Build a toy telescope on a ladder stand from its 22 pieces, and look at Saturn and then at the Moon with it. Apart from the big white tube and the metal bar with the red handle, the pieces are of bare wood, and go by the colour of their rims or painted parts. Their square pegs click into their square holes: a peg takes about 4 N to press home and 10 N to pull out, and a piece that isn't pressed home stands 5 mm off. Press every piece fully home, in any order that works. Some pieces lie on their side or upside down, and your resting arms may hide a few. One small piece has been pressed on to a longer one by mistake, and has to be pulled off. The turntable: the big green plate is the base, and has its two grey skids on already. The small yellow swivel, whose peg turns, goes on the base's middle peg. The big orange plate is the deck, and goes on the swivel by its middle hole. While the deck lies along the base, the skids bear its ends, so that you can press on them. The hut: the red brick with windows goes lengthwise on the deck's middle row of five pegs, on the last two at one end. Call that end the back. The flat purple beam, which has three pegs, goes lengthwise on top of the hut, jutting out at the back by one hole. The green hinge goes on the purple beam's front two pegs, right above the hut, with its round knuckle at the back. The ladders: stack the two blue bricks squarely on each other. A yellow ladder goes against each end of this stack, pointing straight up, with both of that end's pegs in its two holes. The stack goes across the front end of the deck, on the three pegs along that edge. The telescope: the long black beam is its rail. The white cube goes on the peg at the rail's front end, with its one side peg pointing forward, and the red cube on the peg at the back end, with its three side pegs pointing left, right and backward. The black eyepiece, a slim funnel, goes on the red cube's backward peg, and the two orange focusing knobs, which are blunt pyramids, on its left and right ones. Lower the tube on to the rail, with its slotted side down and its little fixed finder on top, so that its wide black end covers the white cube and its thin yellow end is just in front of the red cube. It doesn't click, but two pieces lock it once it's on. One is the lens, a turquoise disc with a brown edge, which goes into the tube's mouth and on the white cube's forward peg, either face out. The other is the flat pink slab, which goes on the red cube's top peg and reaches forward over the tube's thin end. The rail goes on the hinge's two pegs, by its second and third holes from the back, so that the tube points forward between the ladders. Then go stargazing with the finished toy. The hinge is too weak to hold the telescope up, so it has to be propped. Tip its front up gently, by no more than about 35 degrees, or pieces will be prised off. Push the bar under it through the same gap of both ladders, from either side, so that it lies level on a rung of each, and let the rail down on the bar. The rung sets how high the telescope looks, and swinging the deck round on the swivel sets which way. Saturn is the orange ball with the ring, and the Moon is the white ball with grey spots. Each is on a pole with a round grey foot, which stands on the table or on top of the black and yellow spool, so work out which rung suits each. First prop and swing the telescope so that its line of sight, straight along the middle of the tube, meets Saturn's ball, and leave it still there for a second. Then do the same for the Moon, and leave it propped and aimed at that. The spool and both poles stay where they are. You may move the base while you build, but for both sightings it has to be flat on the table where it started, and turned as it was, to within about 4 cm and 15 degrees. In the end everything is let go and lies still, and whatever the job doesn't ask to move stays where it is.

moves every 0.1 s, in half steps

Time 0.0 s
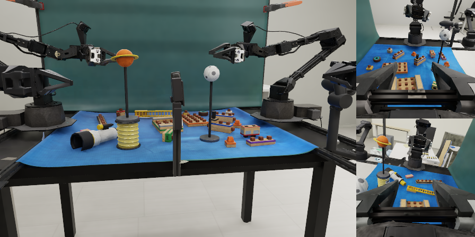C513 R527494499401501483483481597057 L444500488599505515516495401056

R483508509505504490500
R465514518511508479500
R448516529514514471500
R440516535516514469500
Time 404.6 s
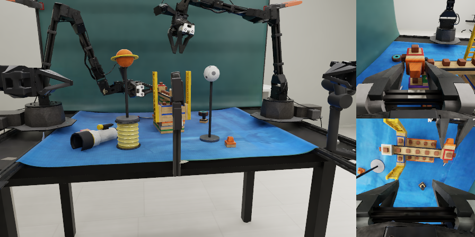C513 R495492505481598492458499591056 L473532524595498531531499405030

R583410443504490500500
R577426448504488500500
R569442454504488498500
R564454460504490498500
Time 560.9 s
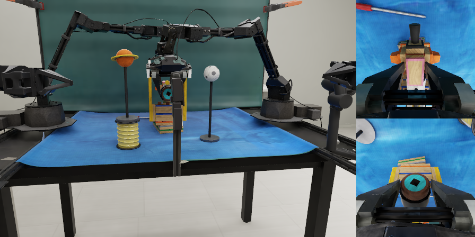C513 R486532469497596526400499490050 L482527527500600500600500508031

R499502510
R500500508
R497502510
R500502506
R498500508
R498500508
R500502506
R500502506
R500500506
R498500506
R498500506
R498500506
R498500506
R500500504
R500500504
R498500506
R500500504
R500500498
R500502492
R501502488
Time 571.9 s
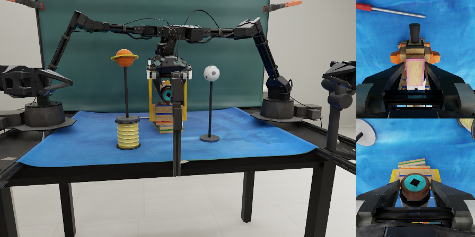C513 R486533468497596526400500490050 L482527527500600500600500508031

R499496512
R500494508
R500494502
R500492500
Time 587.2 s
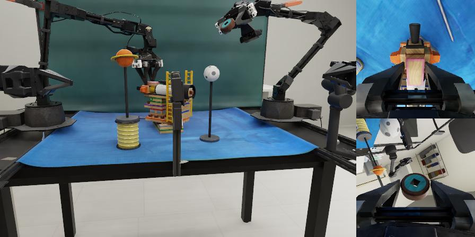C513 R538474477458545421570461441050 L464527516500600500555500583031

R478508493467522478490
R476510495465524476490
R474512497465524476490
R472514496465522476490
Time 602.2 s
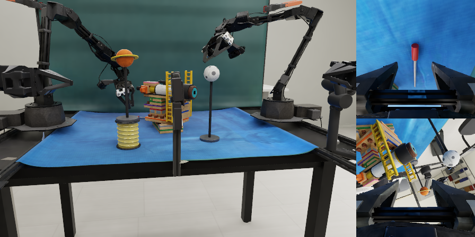C513 R526500509459568440554465424054 L438558545524597499506500600055

R491494512529468512500
R489494511531468512500
R487494511529466514500
R485496511529464514500
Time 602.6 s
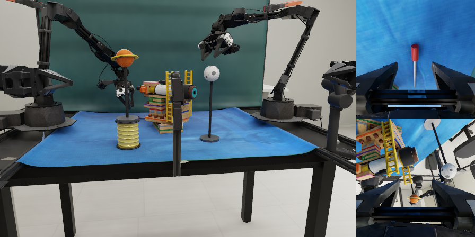C513 R526500511466576444571482432054 L438558545524597499506500600055

R490496507520478509500
R492498502510490505500
R492498500
R492496502
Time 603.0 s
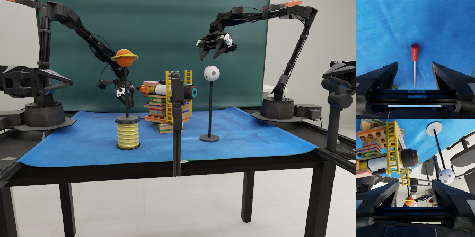C513 R525500511468578446575487436054 L438558545524597499505500600055

R494496502
R494494500
R494498500
hold
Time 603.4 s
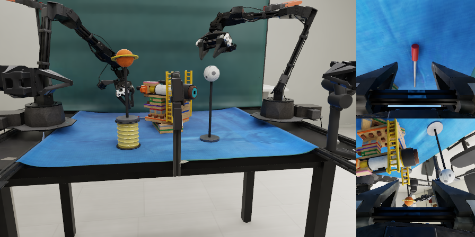C513 R525500511468578447576488436054 L438558545524597499505500600055

hold
hold
hold
R496500504510488505500
R494500508518476509500
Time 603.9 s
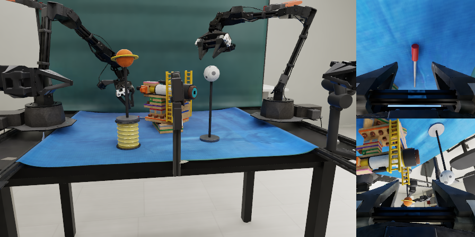C513 R524500512468580448579492439054 L438558545524597499505500600055

R490500505524468509500
R490498507524466509500
R488500507524464509500
R487500509524464509500
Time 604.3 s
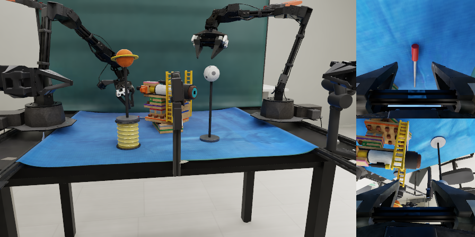C513 R522500513473585454591506458054 L438558545524597499505500600055

R486500507524466509500
R486500507524466509500
R484498507526464509500
R482498507526464509500
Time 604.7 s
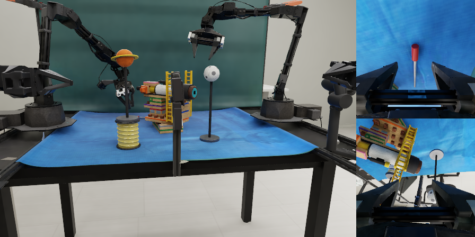C513 R519500515477590462597516481054 L438558545524597499505500600055

R480498507524464509500
R479498509524464507500
R479500509524466507500
R478498507524464507500
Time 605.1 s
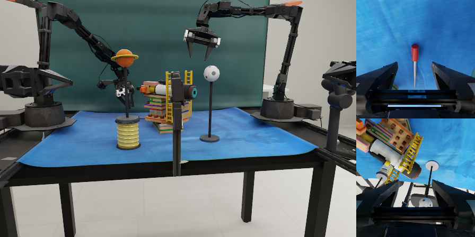C513 R515500516481594470597522507054 L438558545524597499505500600055

R476500505526464507500
R474498505526464507500
R472498504526464507500
R470500504524464507500
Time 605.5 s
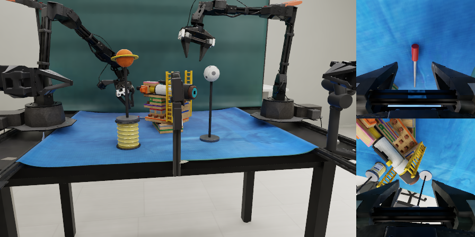C513 R510500516483597480592523533054 L438558545524597499505500600055

R466502502524464505500
R462504500526464505500
R458506496526464505500
R456508494526464505500
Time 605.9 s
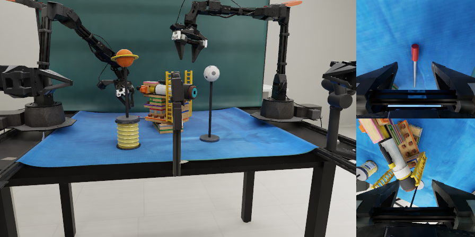C513 R503502515484598491581518556054 L438558545524597499505500600055

R447520487528466506500
R439528481530468506500
R459516486520478505500
R463520484516482505500
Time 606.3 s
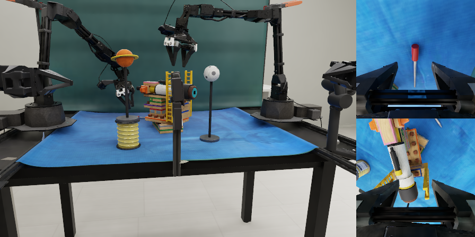C513 R494508512484599501569510572054 L438558545524597499505500600055

R457526484516484505500
R453532479518484505500
R463524478514486505500
R473518484512488505500
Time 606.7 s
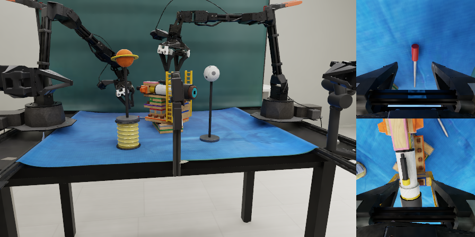C513 R487515508483598508561504579054 L438558545524597499505500600055

R478514493510492505500
R480510495508494506500
R484506495506494506500
R486502495504494504500
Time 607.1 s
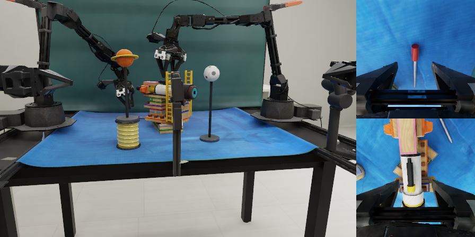C513 R484519506482598511558502582054 L438558545524597499505500600055

R490502499504496504500
R492502500504498504500
R490500497506496504500
R492502496506496502500
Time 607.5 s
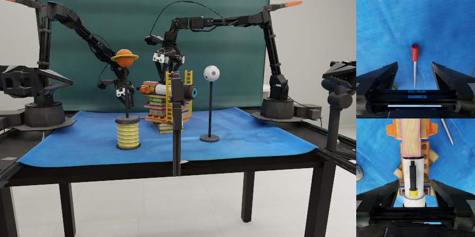C513 R482521505482598512556500583054 L438558545524597499505500600055

R494496500
R496490504
R498486504
R500486504
R498484504
R498484504
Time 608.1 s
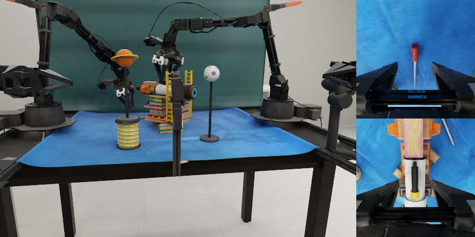C513 R482522505482597513555499583054 L438558545524597499505500600055

R500488504
R500488502
R500488502
R502488500
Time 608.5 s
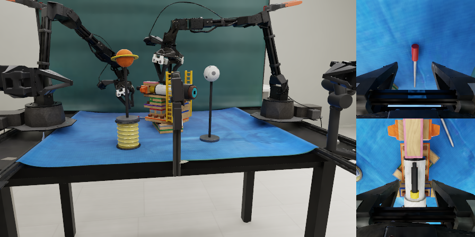C513 R481522505481597514555499583054 L438558545524597499505500600055

R500490502
hold
hold
hold
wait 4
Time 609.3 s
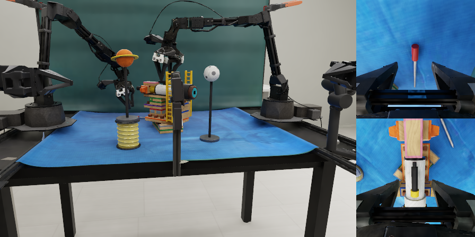C513 R481521505480597513555500583054 L438558545524597499505500600055

R494520504 L506524500500500502482
R492538506502500500500 L510540499500500502482
R490544507 L512544499500500502489
R494554506 L514538495
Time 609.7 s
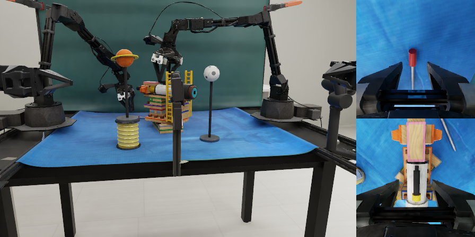C513 R479522505477596514554501584054 L439563547523597500504499600038

R496556506502500494500 L513536491
R498554506502500494500 L511532491
R502546508500502492500 L509524490
R502542508500502494500 L507520488
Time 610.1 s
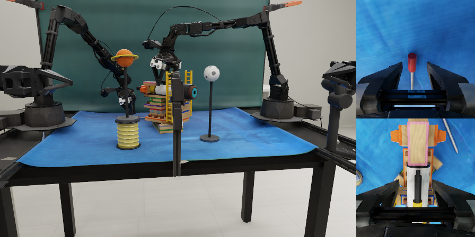C513 R478526505477596514554501584054 L440568547523597500504499600038

R502542508500502494500 L509518490
R502544508500502494500 L507520490
R502544508500502492500 L509522490
R502544508500502492500 L507522490
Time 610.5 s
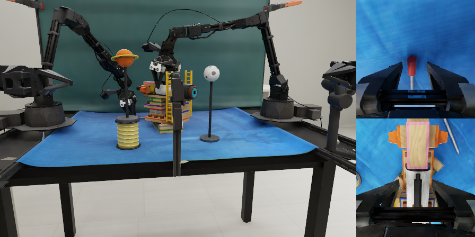C513 R478529506477596514554501584054 L441570547523597500503499600038

R504538508500502494500 L507514490
R506532504 L505508490
R506530506500502494500 L505504490
R506526504500502494500 L503504490
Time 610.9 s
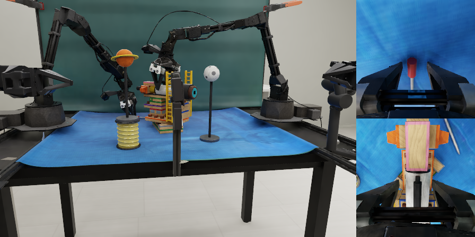C513 R477531506477596514554501584054 L441571546523597500504500600038

R506526506500502494500 L505504490
R506524504500502494500 L502504492
R504520506 L500502496
R502512502 L500502496
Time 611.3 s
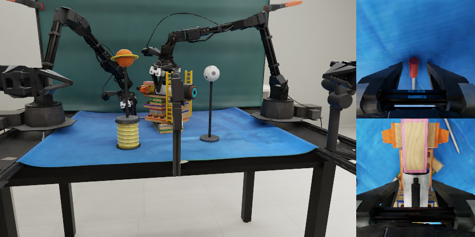C513 R478533507479597514554499584054 L441572546523597499504500600038

R502506500
R502504498 L500502496
hold
L500502496
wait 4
L500502496
hold
L500502496
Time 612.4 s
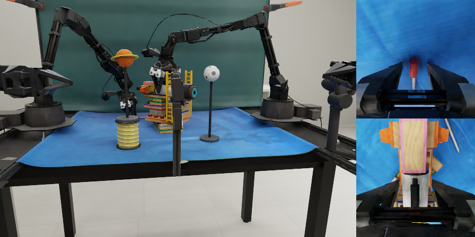C513 R478534507480597514555499584054 L441572546523597499505500600038

R500500500500500500478 L500502496498500500469
R500500500500500500478 L500502496498502500469
R498500500500500500488 L498502500500500500482
R500498502500500500490 L498502502500500500493
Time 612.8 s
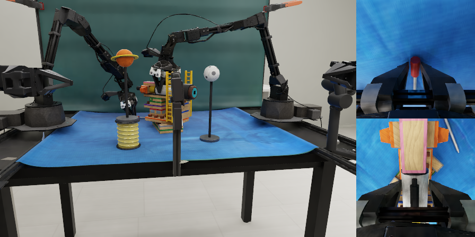C513 R478534507480597514555499584043 L442572545523597499505500600015

R500500500500500500490 L496502500500500500493
R500500500500500500490 L498500502500500500493
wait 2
L496502502
L496502502
hold
L496502502
L496502502
L496502502
L496502502
L496502502
L496502502
L496502502
L496502502
R500500500500508500490 L496502502
R502500502500518500490 L496502502
R502500504500526500490 L496502502
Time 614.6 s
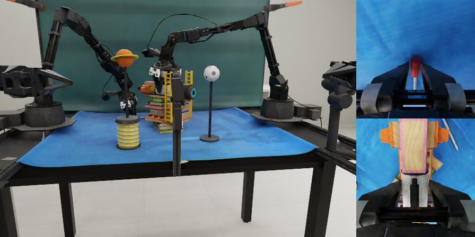C513 R479534507481597515561500579043 L442572545523597499506500600015

R502498502502526500490 L496502502
R502500502502528500490 L496502502
R502500504502528500490 L496502502
R502500504502530500490 L496502502
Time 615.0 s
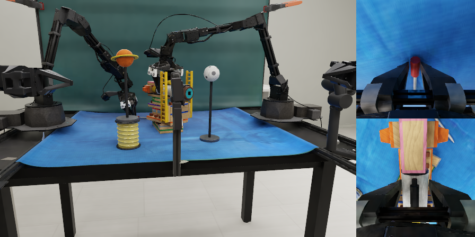C513 R479534508484597519575500566043 L442572545523597499506500600015

R502500504502532500490 L496502502
R504500502502532500490 L496502502
R504500504502534500490 L496502502
R504500504502534500490 L496502502
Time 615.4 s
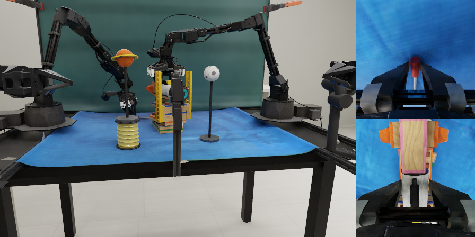C513 R480534509489597522588499548043 L442572545523597499506500600015

R504500504502536500490
R504500502502536500490 L496502502
R504500504502538500490 L496502502
R506500502502538500490 L496502502
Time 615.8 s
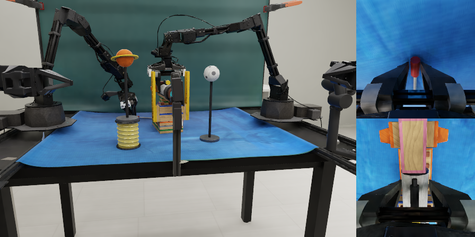C513 R482534509495597524597499525043 L442572545523597499506500600015

R506500502502538500490
R506500502502538500490 L496502502
R506500502502540500490
R506500502502540500490 L496502502
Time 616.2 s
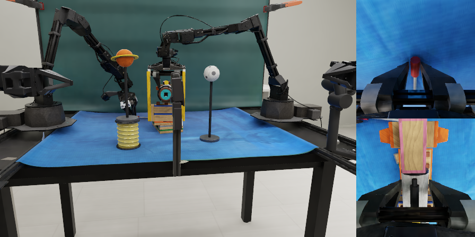C513 R483534509501597525600499499043 L442572545523597499506500600015

R506500502502542500490 L496502502
R506500500500542500490 L496502502
R506500500500542500490 L496502502
R506502498500540500490 L496502502
